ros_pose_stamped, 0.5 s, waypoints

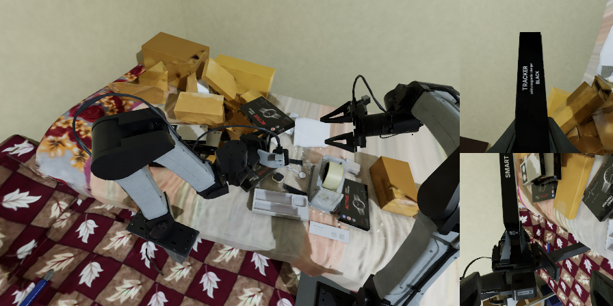R 367 -90 337, -7 90 -43, 1 -44 -90, 81. L 326 69 302, 97 -23 6, -1 -29 -96, 19. Camera -140 9 755, 60 23 -77, 37 -93 1
right_pose: {position: {x: 0.3668, y: -0.0898, z: 0.3367}, orientation: {x: -0.847, y: -0.024, z: 0.029, w: 0.531}}
right_gripper: {position: 0.0806}
left_pose: {position: {x: 0.3256, y: 0.0694, z: 0.3023}, orientation: {x: -0.498, y: 0.472, z: -0.630, w: 0.364}}
left_gripper: {position: 0.0193}

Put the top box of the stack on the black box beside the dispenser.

right_pose: {position: {x: 0.3578, y: -0.0369, z: 0.3377}, orientation: {x: -0.820, y: -0.021, z: 0.065, w: 0.568}}
right_gripper: {position: 0.0800}
left_pose: {position: {x: 0.3157, y: 0.0406, z: 0.3128}, orientation: {x: -0.455, y: 0.489, z: -0.674, w: 0.317}}
left_gripper: {position: 0.0000}
